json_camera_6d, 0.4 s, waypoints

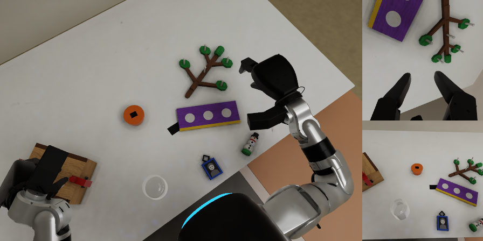R 197 -125 719, -10 -16 98, -61 -77 -18, 42, tips -4 74 146, 0 131 144, -47 55 75. L -307 143 623, 37 24 89, -69 -57 44, 29, tips 12 84 134, 13 131 133, 55 59 66. Camera 765, -1 -32 -95
{"right": {"position": [0.197, -0.125, 0.719], "rotation": [-0.783, 0.622, 0.021, -0.614, -0.767, -0.184], "gripper": 0.042, "thumb": [-0.004, 0.074, 0.146], "index": [0.000, 0.131, 0.144], "middle": [-0.047, 0.055, 0.075]}, "left": {"position": [-0.307, 0.143, 0.623], "rotation": [-0.623, 0.781, 0.048, -0.687, -0.575, 0.445], "gripper": 0.029, "thumb": [0.012, 0.084, 0.134], "index": [0.013, 0.131, 0.133], "middle": [0.055, 0.059, 0.066]}}

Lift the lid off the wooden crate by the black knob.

{"right": {"position": [0.197, -0.125, 0.719], "rotation": [-0.782, 0.622, 0.020, -0.615, -0.767, -0.186], "gripper": 0.039, "thumb": [-0.004, 0.074, 0.146], "index": [0.000, 0.131, 0.144], "middle": [-0.047, 0.055, 0.075]}, "left": {"position": [-0.357, 0.133, 0.639], "rotation": [-0.878, 0.455, -0.152, -0.479, -0.827, 0.294], "gripper": 0.027, "thumb": [0.012, 0.084, 0.134], "index": [0.013, 0.132, 0.133], "middle": [0.055, 0.059, 0.066]}}
